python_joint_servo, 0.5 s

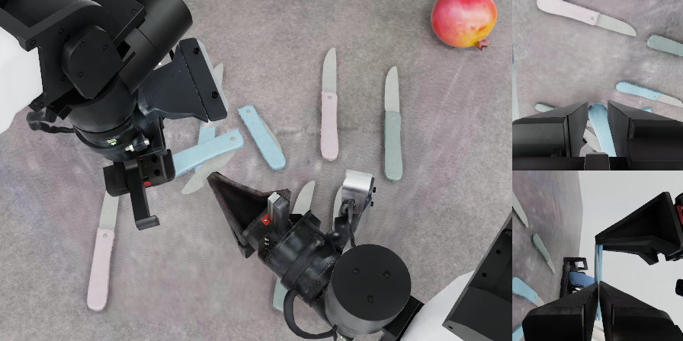R joints 53 107 18 88 8 90, 257 7 127, 71 70 -2, 1 3 100, 2. L joints -39 100 86 -67 4 39, 268 69 136, 4 -16 -99, 98 22 0, 19. Camera 2 -15 723, 41 -2 -91, -1 -100 2
right.servo_j([0.926, 1.866, 0.306, 1.532, 0.148, 1.570])
right.gripper.move(0.002)
left.servo_j([-0.675, 1.753, 1.494, -1.174, 0.077, 0.673])
left.gripper.move(0.019)

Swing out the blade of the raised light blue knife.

right.servo_j([0.799, 1.862, 0.302, 1.534, -0.357, 1.567])
right.gripper.move(0.000)
left.servo_j([-0.551, 1.710, 1.456, -1.238, 0.124, 1.199])
left.gripper.move(0.000)
